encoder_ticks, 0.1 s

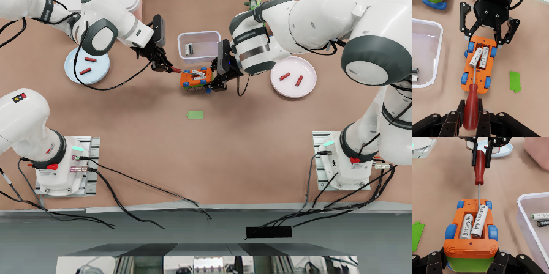R joints 77 22 -20 -134 128 147 -149, 284 -18 56, 4 74 -67, 100 -6 0, 61. L joints 41 34 -77 -149 13 166 37, 304 122 118, -14 -50 -86, -97 -8 21, 24. Camera -242 -14 1030, 28 0 -96, -2 -100 -1
2921,2300,1824,519,3505,3721,356,61,2513,2439,1171,353,2201,3936,2470,24

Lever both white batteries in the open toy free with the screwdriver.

2923,2305,1826,515,3506,3727,359,21,2525,2440,1168,342,2204,3936,2484,0
